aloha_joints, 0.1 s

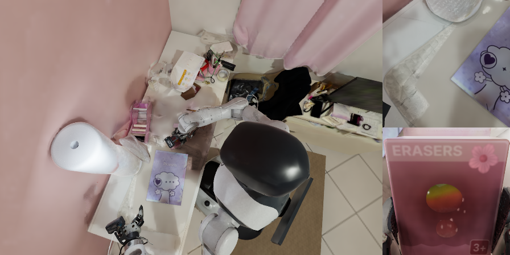R joints -29 -64 21 -86 -34 -16 72, 434 -23 83, 11 33 -94, 95 -32 0, 88. L joints 116 -47 -147 -121 10 -29 -67, 353 446 324, 75 -32 -58, -37 -93 3, 120. Camera 202 148 1249, 17 -24 -96, -80 -60 0
[2.029, -0.824, -2.563, -2.105, 0.175, -0.501, -1.167, 1.00, -0.505, -1.123, 0.362, -1.507, -0.595, -0.277, 1.265, 0.73]

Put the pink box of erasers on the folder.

[2.031, -0.823, -2.563, -2.105, 0.175, -0.501, -1.163, 1.00, -0.476, -1.194, 0.324, -1.460, -0.589, -0.413, 1.261, 0.57]
